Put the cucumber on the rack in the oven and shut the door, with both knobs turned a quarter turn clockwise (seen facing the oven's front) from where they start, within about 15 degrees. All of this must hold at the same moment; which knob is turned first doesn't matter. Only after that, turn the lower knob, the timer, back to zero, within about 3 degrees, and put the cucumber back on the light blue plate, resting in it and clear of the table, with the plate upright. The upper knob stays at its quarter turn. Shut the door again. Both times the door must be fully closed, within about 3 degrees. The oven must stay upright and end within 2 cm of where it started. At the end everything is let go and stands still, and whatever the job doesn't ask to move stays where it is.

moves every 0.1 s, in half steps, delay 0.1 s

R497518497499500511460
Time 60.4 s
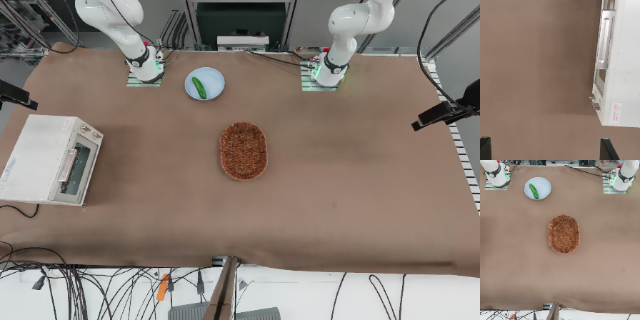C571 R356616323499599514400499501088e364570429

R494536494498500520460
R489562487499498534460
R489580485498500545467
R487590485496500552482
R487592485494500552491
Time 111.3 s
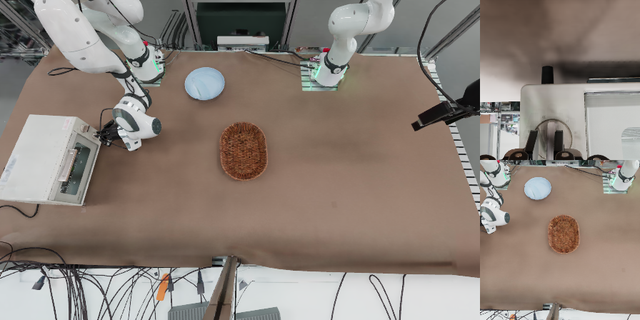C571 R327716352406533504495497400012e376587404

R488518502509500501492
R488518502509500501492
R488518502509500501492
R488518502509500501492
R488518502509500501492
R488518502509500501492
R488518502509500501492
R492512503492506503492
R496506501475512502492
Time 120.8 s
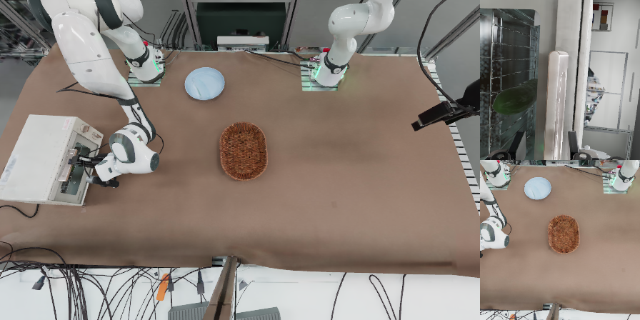C571 R331691309401515504485401496038e385601395

R471508489492500501500
R473510490
R472514491
R470516491
R470518491
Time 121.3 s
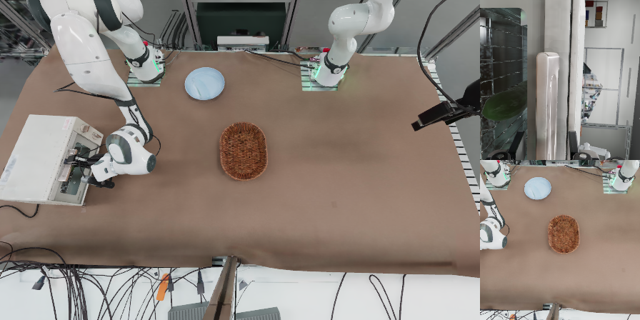C571 R327690309401513505487401499038e385601395

R475516494497498497462
R481516494497498497462
R485514494497498497463
R489514493497498497478
R487512494497498499484
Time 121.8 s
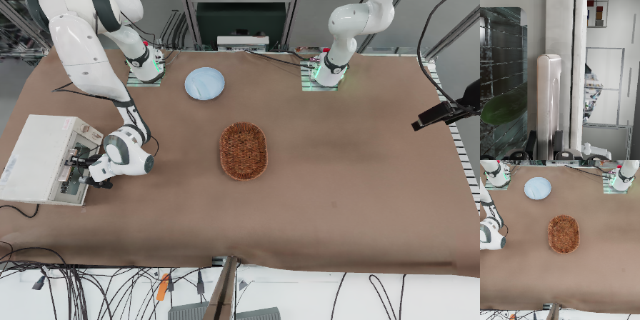C571 R325690309401513505487401499016e384602394

R487512494497498499484
R487512494497498499484
R487512494
R487512494
R487512494
R487512494
R487512494
R487512494
R487512494
R487512494
R487512494
R487512494
R487512494
R487512494
R497520492
R506530494
R521540493498498501490
R535550492497498505490
R554556491499500511490
R571562491500500513490
R585566489501498515490
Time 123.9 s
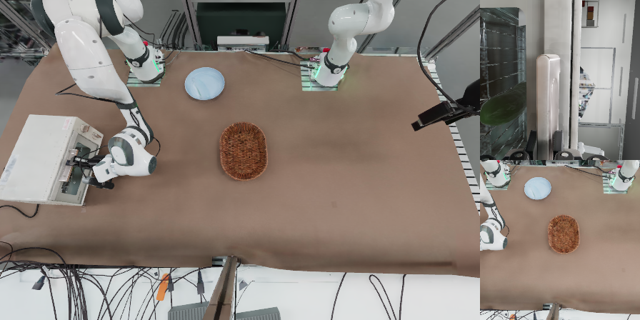C571 R327691309400507505493400500016e386605393

R594572490500498513490
R597578489501498508490
R596582489501498504490
R583582489
R573582491499500492490
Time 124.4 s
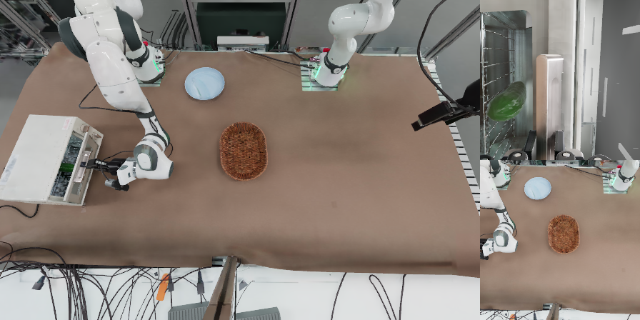C571 R339695308400492504508400499018e394617390

R556574492497502486490
R544566492498504482490
R523540494498504469540
R507518496497504461540
R496502495499502446540
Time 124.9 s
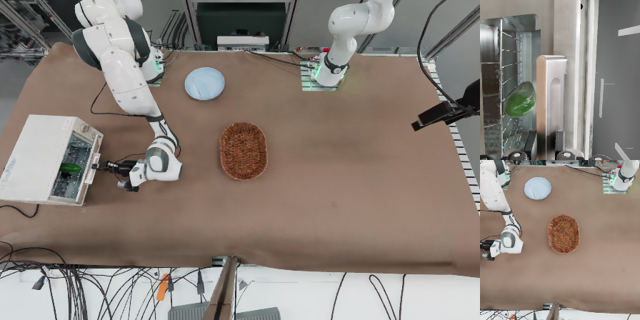C571 R346700307400493503507400500022e397621389

R486480503497504435540
R478470516501504432540
R479470526502504430536
R482480534504502429524
R487490536503502432511
